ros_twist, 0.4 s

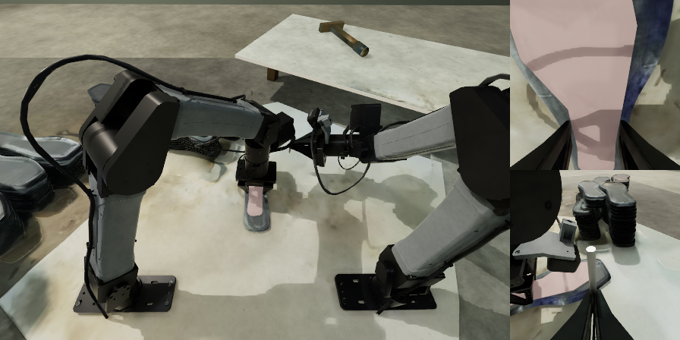R 348 -111 110, 33 89 -31, 94 -35 -1, 4. L 258 -3 23, -2 2 -100, -8 -100 -1, 45. Camera -85 4 548, 62 -1 -79, -1 -100 0

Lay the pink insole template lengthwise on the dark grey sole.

right_twist: {linear: {x: 0.000, y: 0.000, z: 0.000}, angular: {x: 0.00, y: 0.00, z: 0.00}}
right_gripper: {position: 0.000}
left_twist: {linear: {x: 0.004, y: -0.020, z: 0.072}, angular: {x: -0.15, y: -0.08, z: -0.02}}
left_gripper: {position: 0.052}
